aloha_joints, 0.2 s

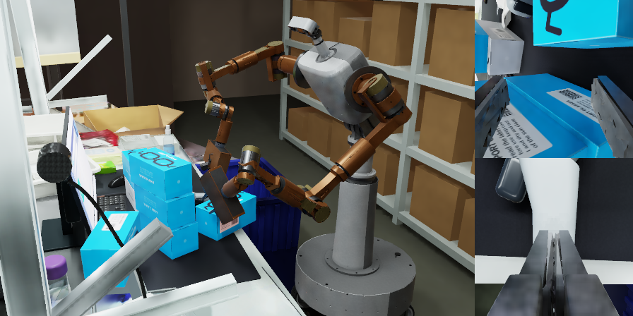R joints 23 92 11 -61 57 88 80, 503 54 559, 29 -1 -96, -1 -100 1, 0. L joints 4 76 -114 -77 -53 114 138, 595 359 627, 13 -79 -59, -29 54 -79, 40. Camera 979 1677 1279, -32 -88 -34, -94 34 0
[0.078, 1.335, -1.988, -1.336, -0.921, 1.986, 2.414, 0.48, 0.394, 1.608, 0.191, -1.070, 0.997, 1.535, 1.392, 0.00]

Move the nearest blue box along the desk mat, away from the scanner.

[0.078, 1.335, -1.988, -1.336, -0.921, 1.986, 2.414, 0.48, 0.364, 1.644, 0.193, -1.123, 0.875, 1.564, 1.375, 0.01]
